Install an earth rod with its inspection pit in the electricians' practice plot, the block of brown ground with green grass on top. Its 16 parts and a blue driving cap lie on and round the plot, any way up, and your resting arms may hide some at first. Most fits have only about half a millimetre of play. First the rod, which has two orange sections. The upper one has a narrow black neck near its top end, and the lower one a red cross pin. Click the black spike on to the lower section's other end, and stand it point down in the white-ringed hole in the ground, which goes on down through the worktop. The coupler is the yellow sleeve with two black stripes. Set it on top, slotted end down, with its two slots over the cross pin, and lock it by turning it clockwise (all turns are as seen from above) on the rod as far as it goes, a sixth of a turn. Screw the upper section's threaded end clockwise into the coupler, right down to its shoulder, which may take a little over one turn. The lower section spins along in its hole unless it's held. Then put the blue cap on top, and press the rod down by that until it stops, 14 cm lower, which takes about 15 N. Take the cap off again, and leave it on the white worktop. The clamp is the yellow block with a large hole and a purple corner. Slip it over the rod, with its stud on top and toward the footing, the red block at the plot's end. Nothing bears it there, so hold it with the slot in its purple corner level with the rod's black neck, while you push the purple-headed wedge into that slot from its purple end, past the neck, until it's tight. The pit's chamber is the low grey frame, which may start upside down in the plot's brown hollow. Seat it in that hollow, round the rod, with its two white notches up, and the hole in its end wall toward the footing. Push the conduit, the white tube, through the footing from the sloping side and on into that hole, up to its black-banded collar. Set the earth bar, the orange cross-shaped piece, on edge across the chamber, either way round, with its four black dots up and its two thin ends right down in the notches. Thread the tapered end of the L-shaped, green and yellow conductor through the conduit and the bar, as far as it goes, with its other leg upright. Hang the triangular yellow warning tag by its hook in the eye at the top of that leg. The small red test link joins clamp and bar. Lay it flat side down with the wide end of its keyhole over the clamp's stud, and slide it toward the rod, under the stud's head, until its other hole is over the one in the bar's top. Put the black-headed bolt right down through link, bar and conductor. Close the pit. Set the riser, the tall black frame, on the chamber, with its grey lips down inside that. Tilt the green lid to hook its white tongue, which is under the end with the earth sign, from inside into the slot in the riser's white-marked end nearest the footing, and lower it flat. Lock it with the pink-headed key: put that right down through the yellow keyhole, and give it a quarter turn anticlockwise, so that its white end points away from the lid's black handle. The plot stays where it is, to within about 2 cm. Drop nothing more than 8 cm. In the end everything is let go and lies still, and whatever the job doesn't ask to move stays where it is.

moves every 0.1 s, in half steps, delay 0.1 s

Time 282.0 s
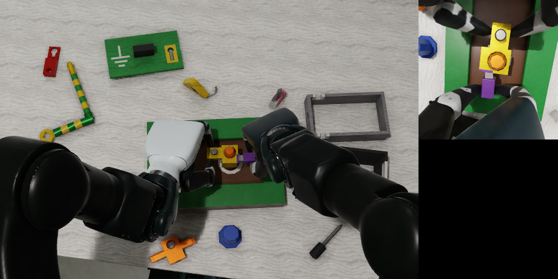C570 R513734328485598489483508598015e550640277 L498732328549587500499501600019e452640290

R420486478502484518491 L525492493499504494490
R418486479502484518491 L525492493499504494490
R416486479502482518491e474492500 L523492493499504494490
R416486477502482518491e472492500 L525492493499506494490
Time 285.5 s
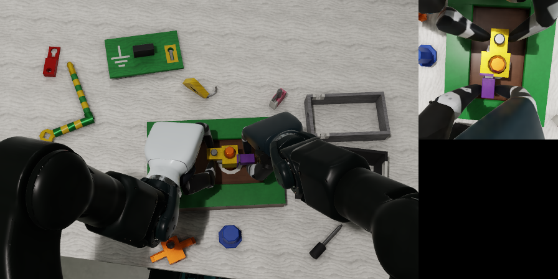C570 R512734327474596491486505599015e553641277 L498732328549587503498498600019e453640291

R464490491501492508491
R473492492501492508491
R477494495501494506491
R481494494501494504491
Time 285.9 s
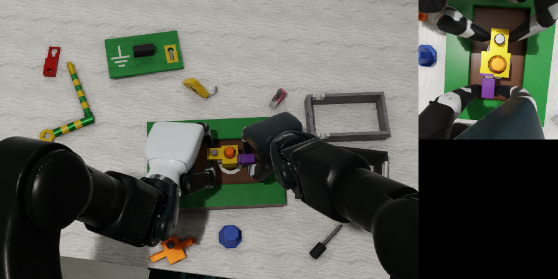C570 R512734327474596492486505599015e553641277 L498732328549587503498498600019e453640291

R487494496
R492496497500496502491
R498496498
R498498498
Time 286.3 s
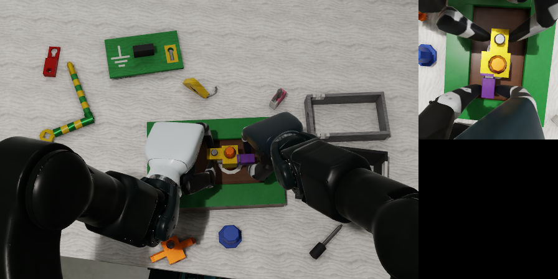C570 R512734327474596492485505599015e554641277 L498732328549587503498498600019e453640290

R496498499
R496496499
R496496499
R496496499
R496496499
R496496499
R496496499
R496496499
R498498500502498500527 L500500500498500500532
R500498502502498500527 L500500500498500500532
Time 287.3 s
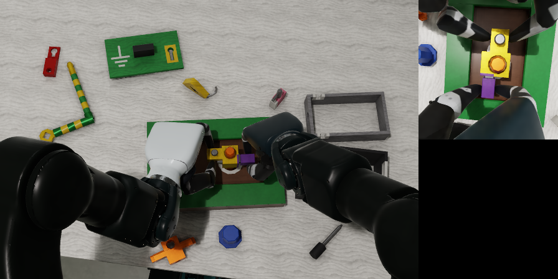C570 R512734327473596492485505599015e554641277 L498732328549587503498498600020e453640290

R502498502502498500516 L500500502498500500520
R518504502499502496506 L496506501498500500506
R518506502 L494506499
R518506502 L496504499
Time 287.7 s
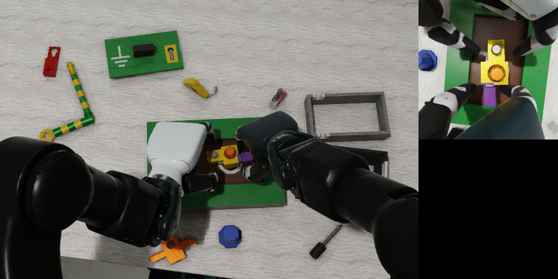C570 R509733327471595492483503599029e553641277 L499731327550587502498499600039e453640290

R518506502
R518504502
R516504500
R510502501
R508502501
R506502501
R504502499
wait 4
R504482501500500498540 L496484501
R504466503500500498540 L492468499
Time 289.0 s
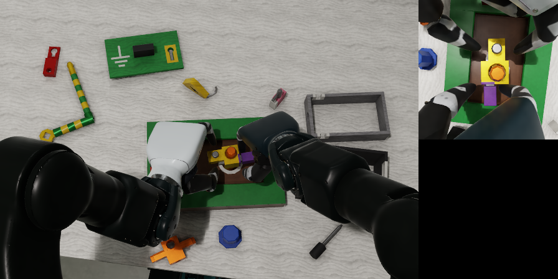C570 R510733327472596492483504599039e554640277 L499731327550587502499499600039e452639290

R511448505502498502540 L484452498
R515438508503498504528 L477442497500500498500
R536438509503496506515 L462438489495498491500
R552440515505494507505 L447436483492494485500
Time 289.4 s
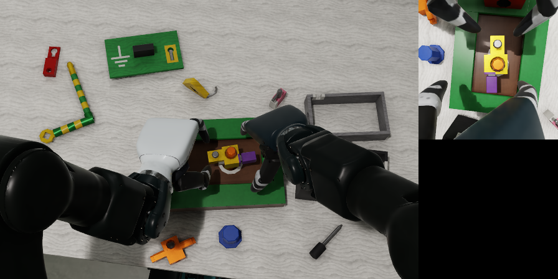C570 R513725327472596491482504598088e557635274 L495724326551586500499501600039e447633288

R571450517507496507500e583492475 L437444480490492483500
R577462516507498507500e587504474 L437450478490492483500
R569470515505502509500 L443458481492492485500e400480477
R574488512504504503500 L443460479492492485500e394490474
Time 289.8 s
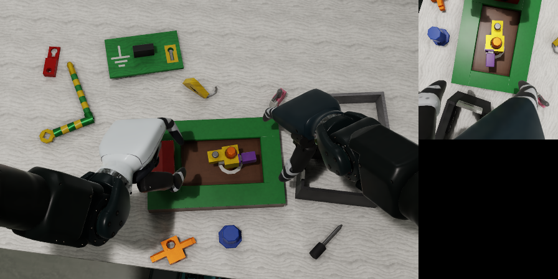C570 R524716330469595494476498597089e569633270 L485714322560580496495508600039e431625284

R574492512508504501500 L440460476491490481500
R570494511508506501500e558516478 L440466476491490481500
R572502512508510499500e558522480 L438468476493488479500
R574514512506514497500 L434466477493488479500
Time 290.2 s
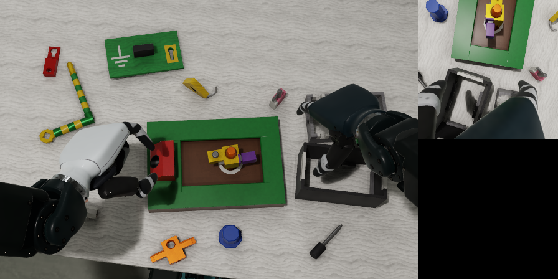C570 R537714332470595500478493597089e578634266 L474708317569572495491515599039e412623278

R572520508503514496500 L438470476493488481500e392516446
R568526509501518496500 L438472476495486480500e389528440
R568530513504522497500 L436472474495486476500
R558530510502522498500e526528497 L438482476495486478500
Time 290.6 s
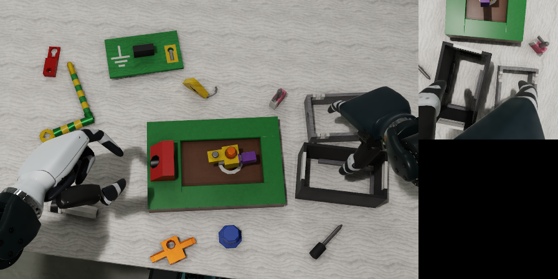C570 R550718334474596505487492599089e584637264 L463702312579562498487520597039e393626268

R553534507498524498500e522532499 L436482476497484478500
R547538508494526501500 L433484471497482476500
R539536505494520501500 L442488476497484480500e427540425
R529536502492518503500 L442492477498484482500e431544423
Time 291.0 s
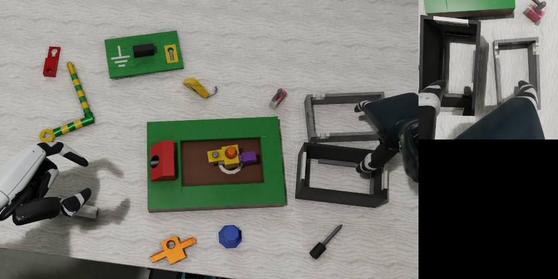C570 R560724336476597508503492600089e587642264 L451698308587550505481524595039e378631255

R518534502493516505500 L444492477498484482500
R516532502492514503500 L444496477498484482500
R508522501494508501500 L466496486500490488500
R500520500 L472500488499492492500
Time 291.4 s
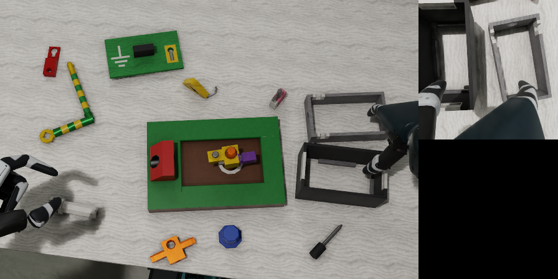C570 R566729337475597507514496599089e588646265 L442697304591540513475528593039e368637242

R494518501 L476502487499494492500
R494520501 L476502487499492492500
R496518503 L479504491499492494500
R497514504 L483502492499494496500
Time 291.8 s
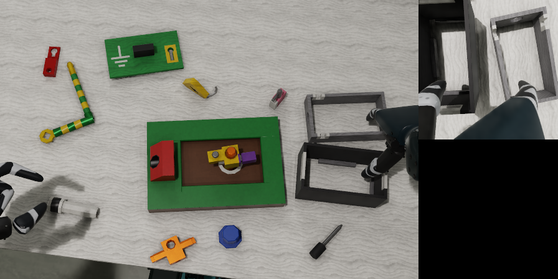C570 R566732336476597505514498599089e588648266 L438697302592535517472529592039e365640236

R497512504 L485502492499496496500e489514475
R495510505 L485500492499496496500
R495510505 L485504492497496496500
R495510505 L485504492497496496500
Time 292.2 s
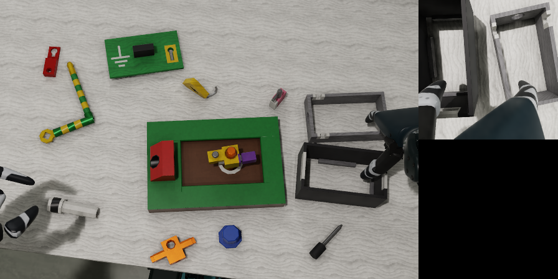C570 R566735336476597505515498599089e588649266 L435697301593532519471530591039e363642232

R494506503 L492502497
R494502503
R495500505
R495500505
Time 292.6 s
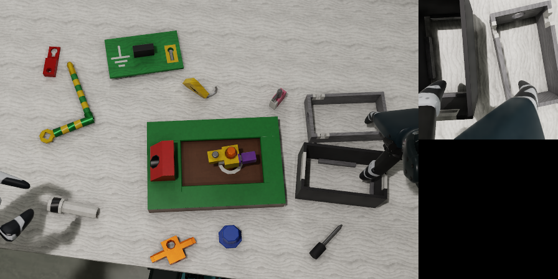C570 R566736336476597505515498599089e587650267 L433697300593531520470532590039e362642230

R495500505
R494500503
R494500503
hold
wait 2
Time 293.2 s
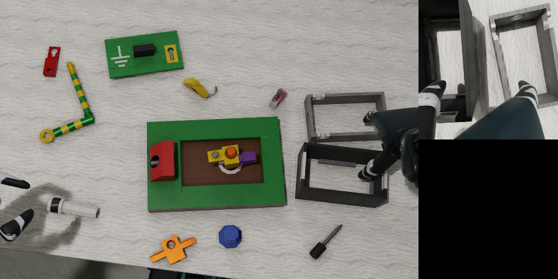C570 R565736337475597506514498599089e587650267 L433697300593531520470532590039e362642230

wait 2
R501462506507494505500
R502424512511488509500
R507392525517482508500
R515376534521478507500
